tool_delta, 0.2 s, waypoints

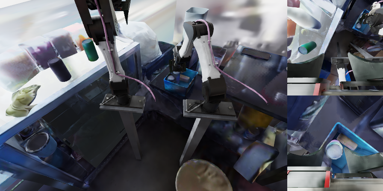R 212 707 877, 3 77 63, 100 -3 -1, 73. L -145 240 726, 6 89 44, 99 1 -16, 87. Camera 818, -6 74 67, 100 7 0

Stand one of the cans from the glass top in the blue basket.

R498500494500497499497 L466454489511499477500
